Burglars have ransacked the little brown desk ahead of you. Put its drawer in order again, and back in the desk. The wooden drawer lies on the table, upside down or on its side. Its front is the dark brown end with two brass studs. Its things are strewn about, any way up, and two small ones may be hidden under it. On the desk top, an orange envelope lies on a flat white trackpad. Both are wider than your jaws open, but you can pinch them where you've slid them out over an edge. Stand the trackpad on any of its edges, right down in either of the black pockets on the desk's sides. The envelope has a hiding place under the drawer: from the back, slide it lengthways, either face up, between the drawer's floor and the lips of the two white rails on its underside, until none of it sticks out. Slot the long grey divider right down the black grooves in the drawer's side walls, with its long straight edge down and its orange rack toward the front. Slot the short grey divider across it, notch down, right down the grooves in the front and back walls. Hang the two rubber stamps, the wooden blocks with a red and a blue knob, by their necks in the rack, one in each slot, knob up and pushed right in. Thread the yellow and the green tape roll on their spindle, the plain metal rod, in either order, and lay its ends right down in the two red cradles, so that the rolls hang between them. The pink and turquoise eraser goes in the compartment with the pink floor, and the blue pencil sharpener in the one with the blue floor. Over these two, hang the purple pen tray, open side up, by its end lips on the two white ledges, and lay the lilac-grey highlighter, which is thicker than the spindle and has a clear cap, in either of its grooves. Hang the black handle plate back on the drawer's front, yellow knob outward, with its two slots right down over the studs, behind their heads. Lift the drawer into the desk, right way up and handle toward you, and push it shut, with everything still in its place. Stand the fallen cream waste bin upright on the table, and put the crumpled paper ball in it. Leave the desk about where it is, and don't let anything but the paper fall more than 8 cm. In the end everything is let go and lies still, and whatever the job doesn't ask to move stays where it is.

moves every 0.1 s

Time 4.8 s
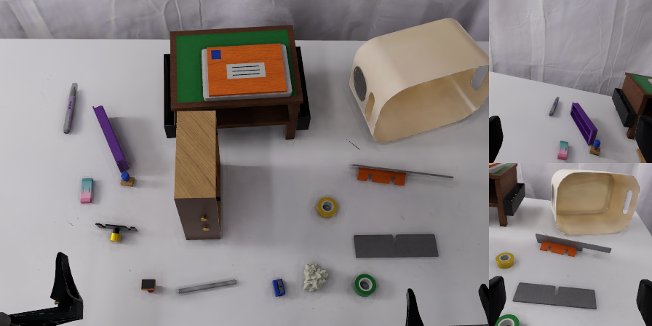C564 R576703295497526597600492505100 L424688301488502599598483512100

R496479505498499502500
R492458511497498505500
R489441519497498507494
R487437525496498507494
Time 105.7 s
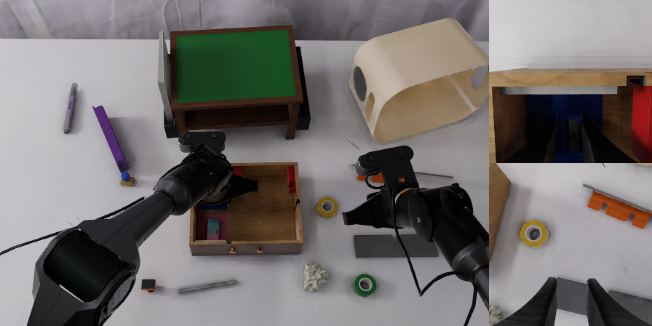C564 R557714333490591540597501522022 L486739350499597526600500502018

L503501500
L503501500
L502500500
L502500500
L503501499
L502501499
L502500500
R506503503498507505500 L501500500500500500514
R511506506496513509500 L500500500500500500509
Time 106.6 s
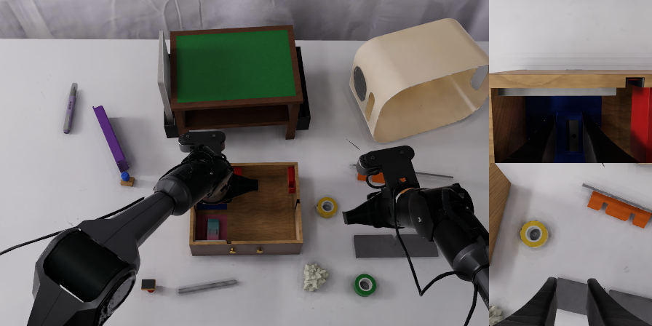C564 R558714333489591540598503520022 L487740350499597526600500502024

R515508509494518513500 L500500500500500500507
R516511509493520514500
R516511509493521515500 L500492498
R516511508493521515500 L500485496
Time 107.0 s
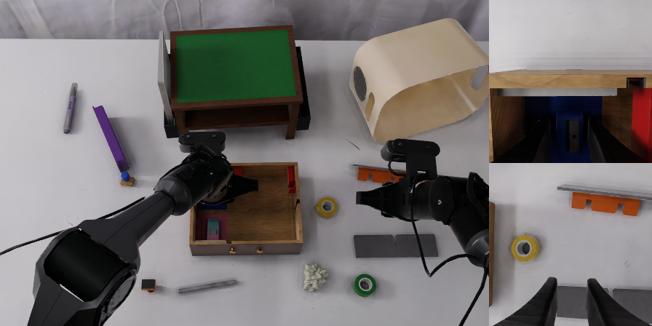C564 R563716337484591538598518497022 L487740350499597526600500502028

R516510508493521515500 L500473495
R516510508492521515500 L500461494
R514510508493519514500 L499455504501502500500
R513509507494517513500 L498453515
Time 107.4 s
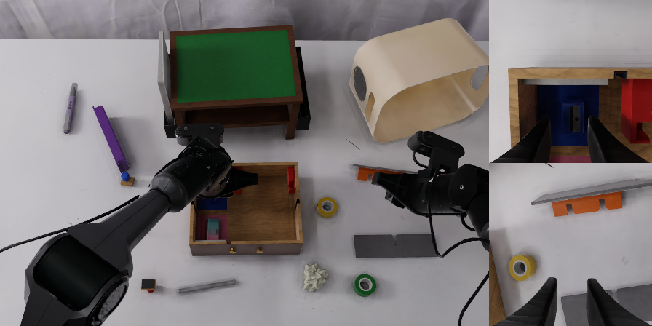C564 R567718339479591536592531477022 L486732350498597526600501503028

R511508506494514512500 L497458519502503500500
R510507505495514511500 L487460516502503499500
R510507505495514511500 L478462511503504499500
R510507505495514511500 L474462508503505499500
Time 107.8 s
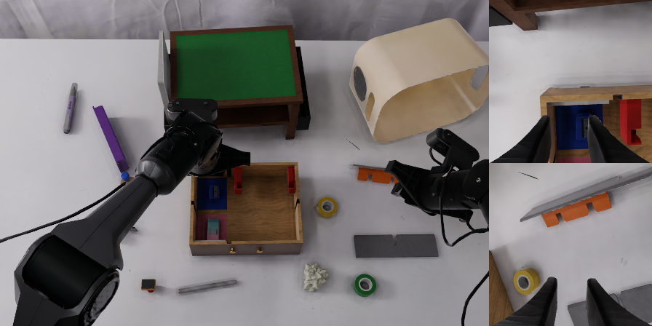C564 R571720342473589536582541459022 L482720356499596529600501498028

R511507506494514511500 L470463503505506499500
R511507506494514511500 L467467497505506499500
R511507505494514511500 L466472493505506499500
R511508505495514511500 L465478489505506498500
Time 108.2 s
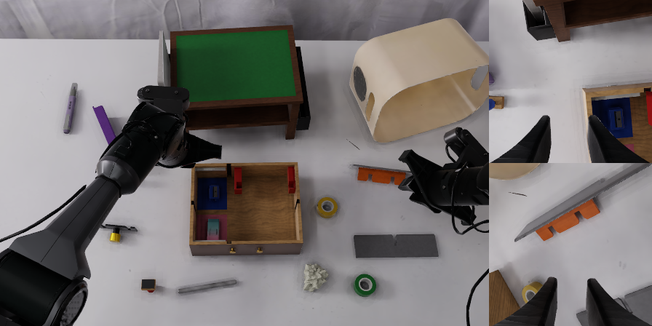C564 R574721344469588536569547445022 L470711356501594533600502492028

R511508506495514511500 L464482485505506498500
R510507506495514511500 L466485484506506498500
R510507506495514511500 L467490481506505498500
R511507506495514511500 L469495478505505498500
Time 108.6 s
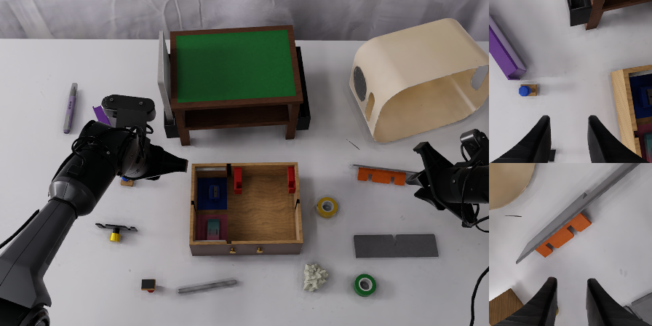C564 R578723347466586538555551434022 L457709349503593537599502486028

R511507505495514511500 L470498477505505498500
R511507506494514512500 L474503475505504498500
R511506506494514512500 L477508474504503498500
R510506505495513511500 L481509475504502498500
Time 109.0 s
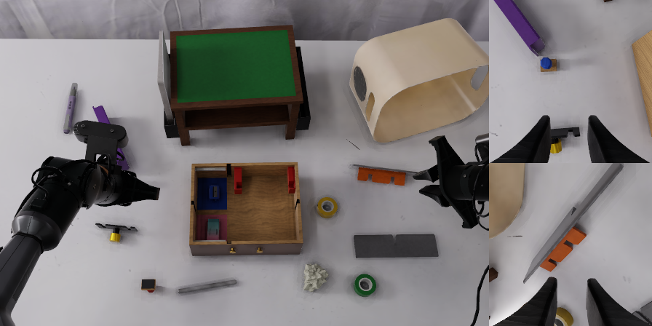C564 R582725350463584539538553424022 L448712340506592539598501483028

R506505503496510508500 L488505484503502498500
R508506504496512510500 L495498493503501499500
R512507507495516513500 L500494500503500499500
R515508508494518514500 L501493501503500499500
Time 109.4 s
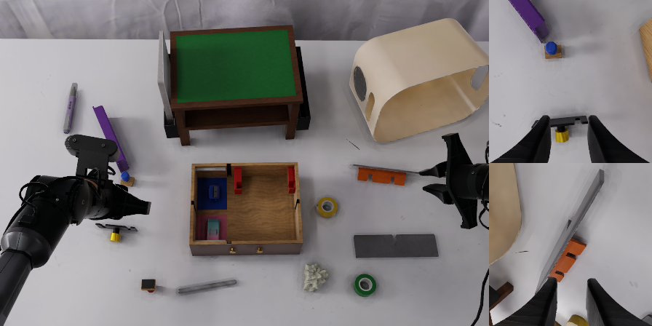C564 R585726352460582542521552417022 L445714337506592540598501481028

R514508507494517513500 L501494501
R511507506495514512500 L501494501
R506504503497509508500 L501494501
R505504502497507507500 L501495501
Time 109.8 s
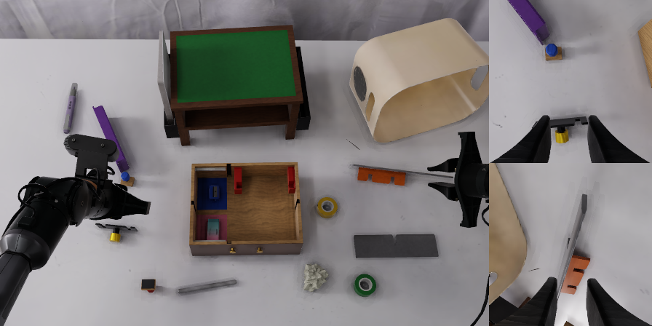C564 R589728354459580545503550414022 L445713337507591541598501481028

R505504503497507507500 L501497501
R507505503497508508500 L501498501
R507505503497509508500
R507504502497508508500
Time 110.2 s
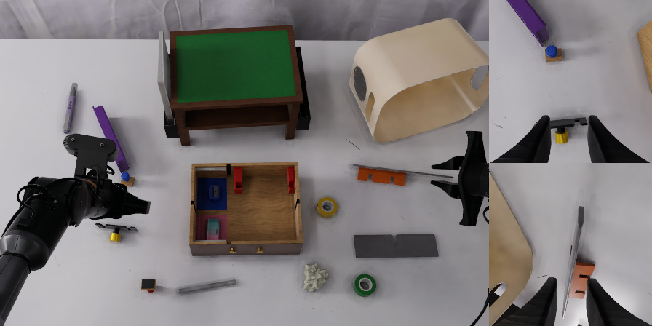C564 R591729356458578546493548413022 L445713337507591541598501481028

R504503501497506506500
R502502500498503504500
R500502499498501503500
R500502499
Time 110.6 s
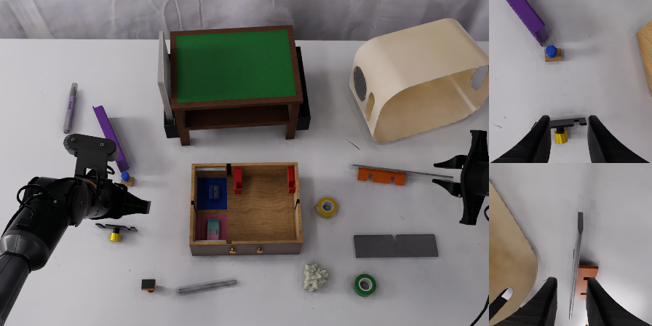C564 R591729356458577547489547412022 L446713337507591541598501481028

R499503499
R500503498
R500502498
hold
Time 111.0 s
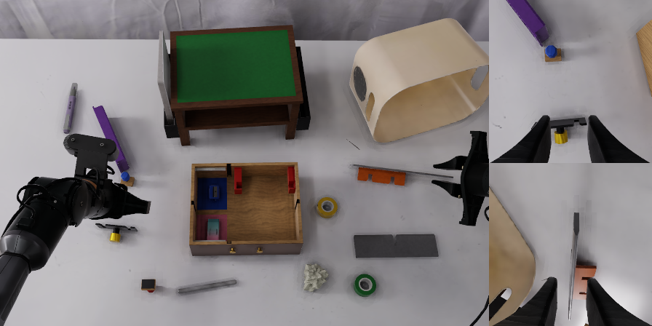C564 R591729356457577546488546412022 L446713337507591541598501481028

hold
hold
hold
R496506504
R492511507
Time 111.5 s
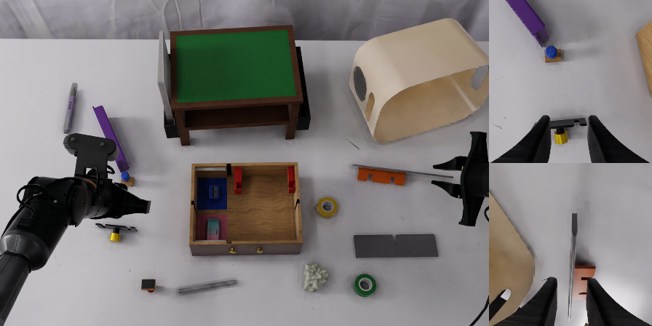C564 R591730356456577546487545412022 L446713337507591542598501481028

R490513508
R492509507
R493508507
R495508506
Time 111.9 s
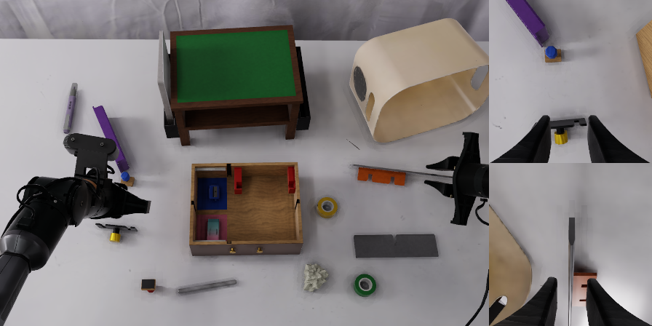C564 R589734358456577546486544411022 L446713337507591542598501481028

R495508506
R494507506
R494507507
R494507507
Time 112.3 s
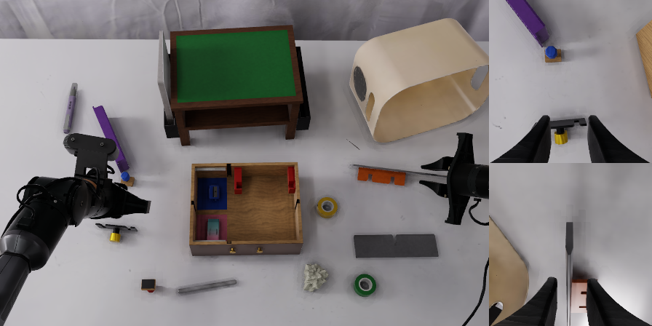C564 R588736359456577546486544411022 L446713337507591542598501481028

R496505506
R497503504
R498501503
R499500503
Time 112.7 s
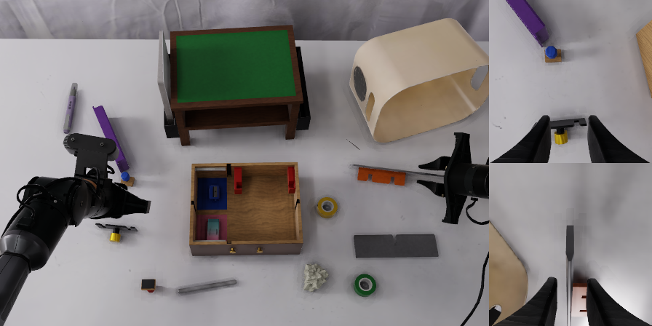C564 R587737360456577546486544411022 L446713337507591542598501481028

R498500502
R498500502
R499500502
hold
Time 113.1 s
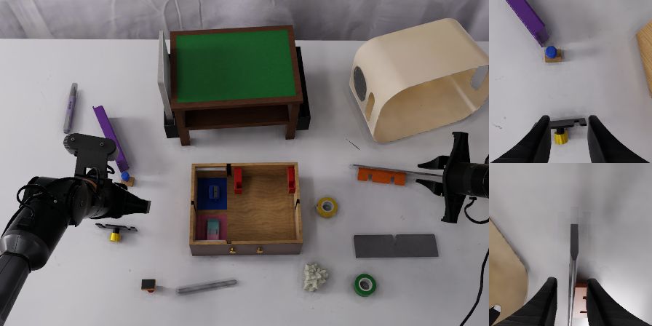C564 R587737360456577546487545412022 L446713337507591542598501481028

hold
R500500500501500500478
R500500500501500500478
R500500500500500500492
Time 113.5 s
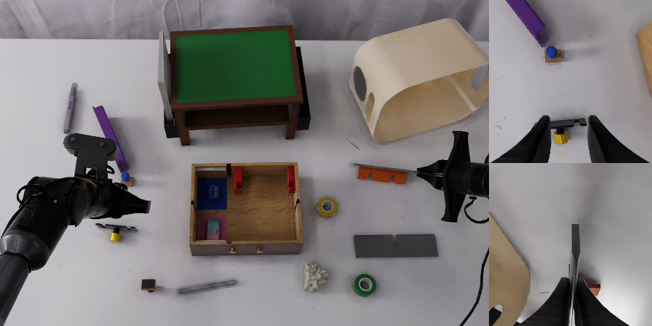C564 R587737361457577547488546412004 L446713337507591542598501481028

hold
R499501498
hold
hold
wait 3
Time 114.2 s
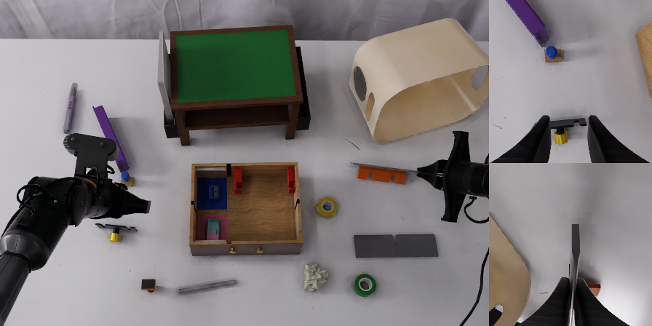C564 R587737361457577547487546412004 L446713337507591542598501481028

R500491499 L514500500495498493500
R500482499 L529500500491497486500
R499475499 L539501500487495481500
R499470500502499499497 L543504498485495480500
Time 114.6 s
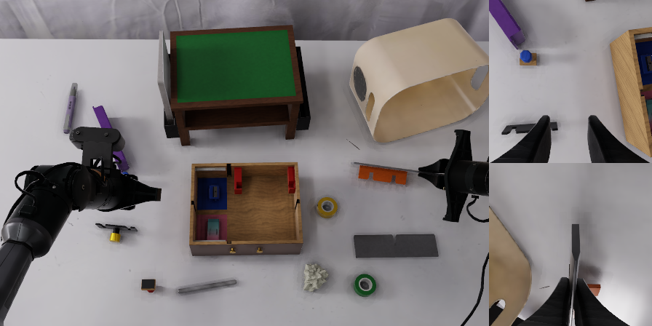C564 R587735359457578545486544411004 L452711339517591538598488486028

R496471500505496494497 L542504497485496481500
R494476499507493490497 L537504496487496484500
R492481499507493489497 L531504496489497487500
R496489499505495492497 L520505496492498492500
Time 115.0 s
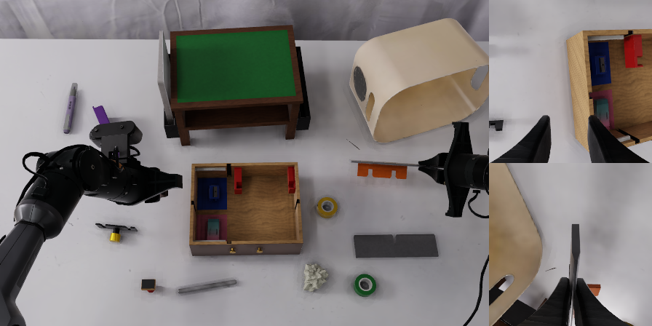C564 R585727359459578547494549413004 L464710339532590528595468493028

R498492499504495493497 L516505497492498493500
R499493499504495493497 L515505497493498493500
R499492499504496492497 L515505497493499493500
R498492499504496493497 L514505497493499494500
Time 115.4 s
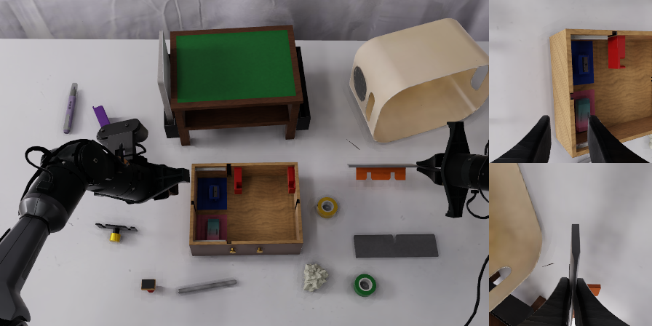C564 R583725358462579547502552415004 L469710339540589524592460498028

R498493499504496493497 L512505497494499495500
R499493499504496494497 L512505496494499496500
R499493500504496494497 L512505496494499496500
R500493500504497494497 L511505496494500496500
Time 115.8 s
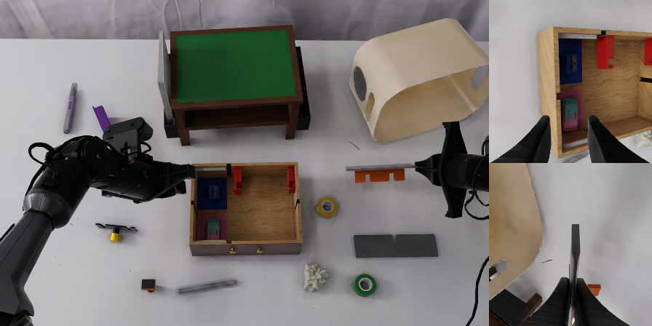C564 R582724357464580548507554416004 L472710339543587522590455500028

R500494501504498495497 L508505496495500497500
R501496501503499497497 L505505496496500498500
R502496501502499498497 L503506496497500499500
R502496501 L502506496497501500500
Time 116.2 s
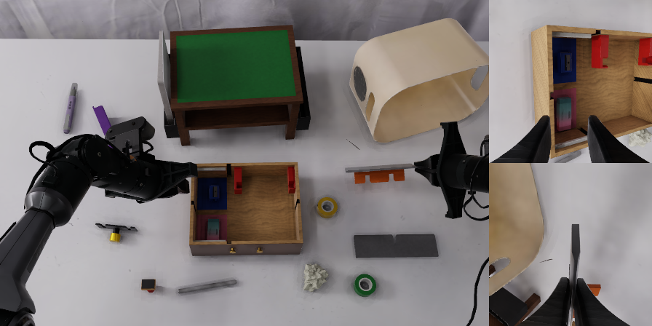C564 R582723357465580549509555417004 L473709339545587522589454501028

R502496502 L502506496497501500500
R502497501 L502506497497501500500
R501498501 L502505497
R501498501 L501503498
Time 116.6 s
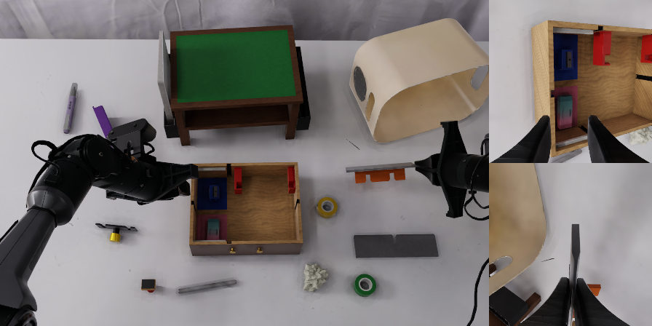C564 R582723357466580549510555417004 L474711339545587519589454502028

hold
hold
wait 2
R496494498504496493497 L514498501496498493500
R492489496507491487497 L529497502492496486500
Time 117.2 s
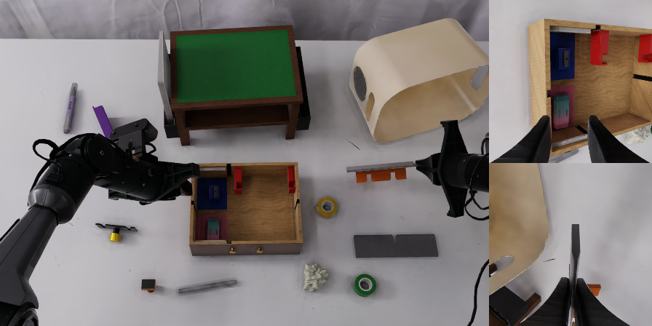C564 R581721357468580551514557419004 L476711339548586518587450504028

R488486494509488483497 L539495502489494482500
R487486493510487483497 L543494501487494480500
R487487492510487482497 L543493501487494479500
R488487492510487482497 L543493502488494479500
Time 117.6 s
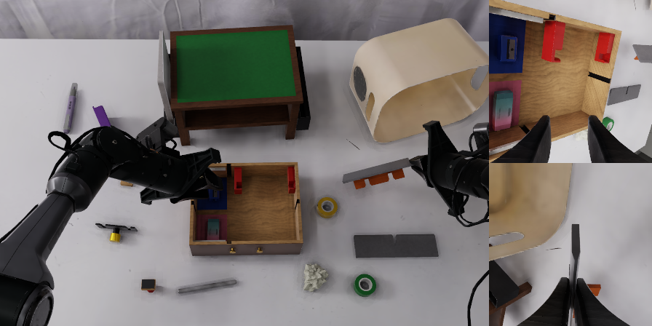C564 R577716355475579556537561430004 L490709340565575511573434518028

R488487493510488482497 L542493502488494479500
R488487493510487482497 L542492503489495480500
R488488493511487482497 L542491503489495479500
R489488493511487482497 L542491503489495479500
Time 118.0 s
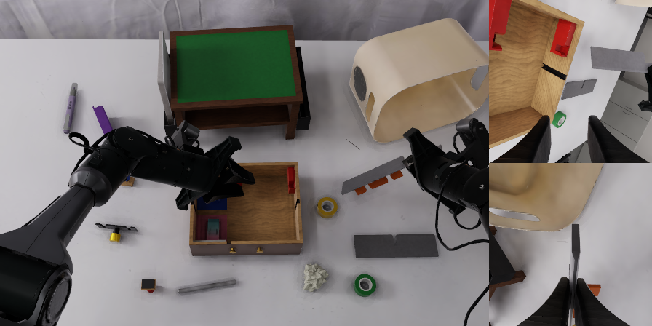C564 R572711353482576563559560445004 L504708341580560507554423534028

R489488494511487482497 L542491503489495479500
R489488494511487482497 L541490503489495479500
R489488494511487482497 L527492502493497486500
R488489494512487482497 L513494501498499493500
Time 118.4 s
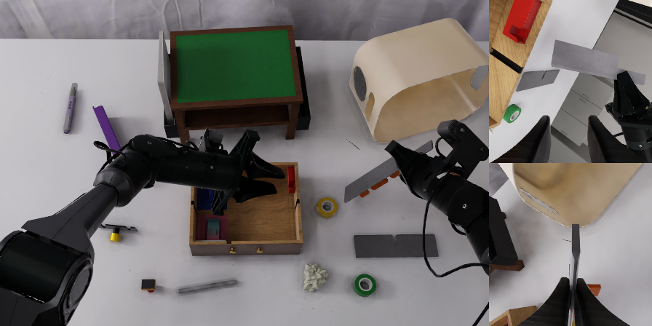C564 R568707350486570570577552463004 L515707342590544506536419546028

R488489494512487482497 L504495500
R488490494512487482497 L501497499
R489490495512487482497 L500497500
R489490495512487482497 L500497500
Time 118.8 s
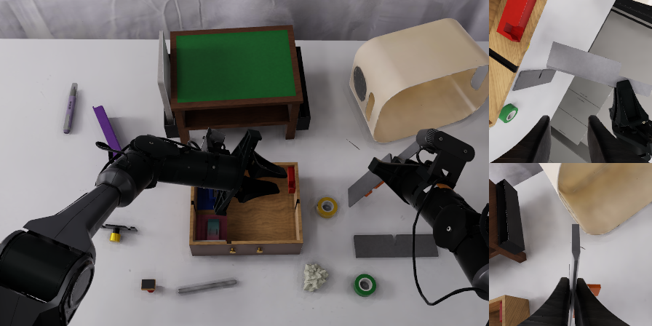C564 R564703348487563576590539482004 L516706342590543506536419546028

R488490495512487482497 L500498500
R488491495512487482497
R487492495512487482497
R487492495512487482497
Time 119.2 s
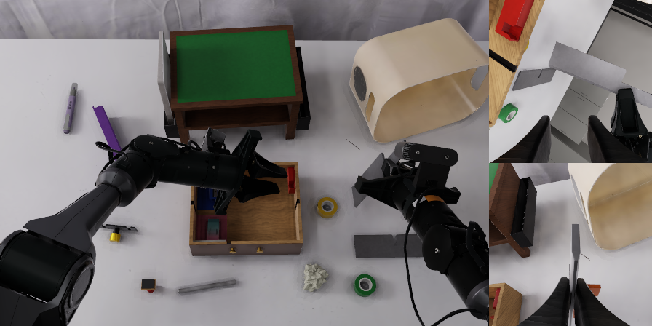C564 R560701346487555582598522501004 L516706342590543506536418545028

R487493495513487482497
R486493494513487482497
R486494494513487482497
R486495495513487483497
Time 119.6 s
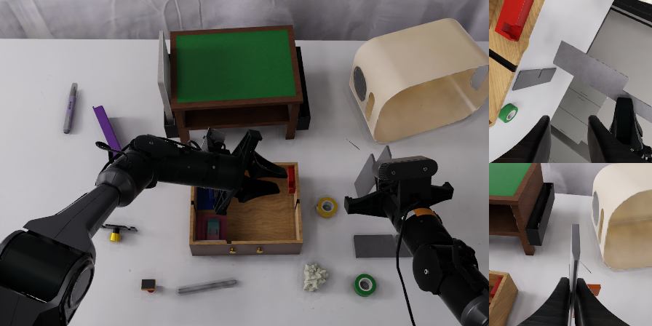C564 R555699344484547587598501518004 L516706342590543506536418545028

R485496495513487483497
R484496495513487483497
R484498494513486482497
R484499494513486482497
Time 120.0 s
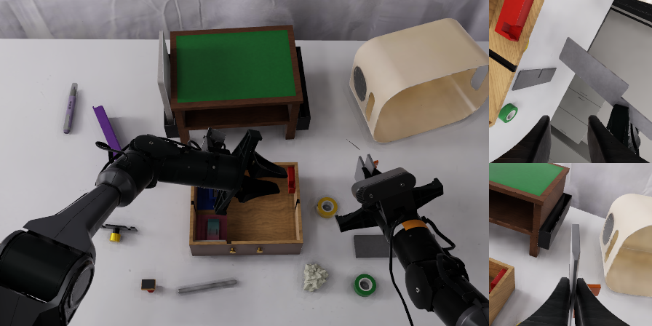C564 R551698342478539589593479532004 L516706342590543506536418545028

R483500494513486483497
R482501494513486483497
R481504493512486483497
R481507493512486483497
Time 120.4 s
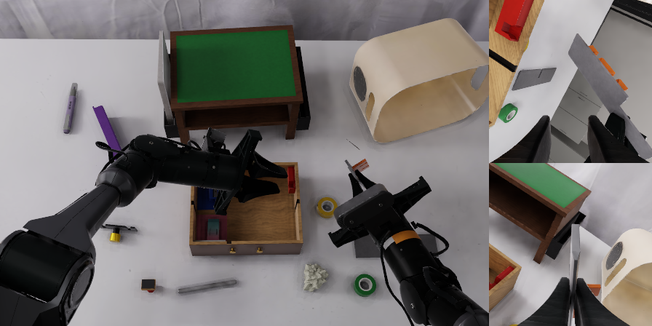C564 R546698340471532590582460540004 L516706342590543506536418545028

R480509493512486484497
R480510492512485484497
R479510492512485484497
R478511491512485484497
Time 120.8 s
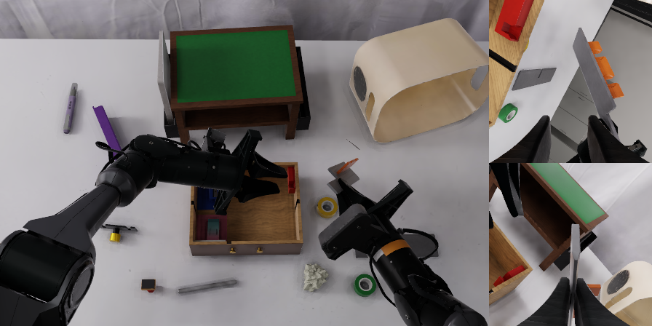C564 R539701337460525588563438546004 L516706342590543506536418545028

R478512491511485486497
R480512492510486488497
R483510493508488491497
R486509494507491493497
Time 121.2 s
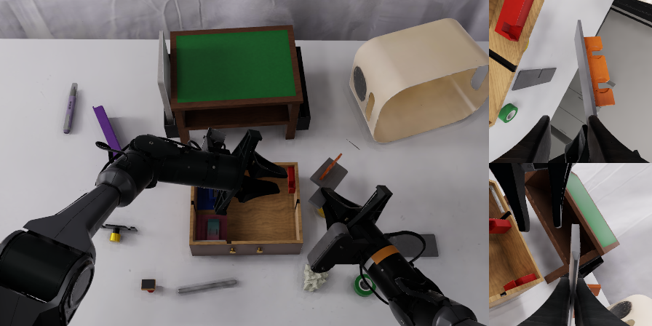C564 R533703335451522584546425547004 L516706342590543506536418545028

R489508494505493495497
R491508495504494496497
R491508495503494496497
R491508495503494497497
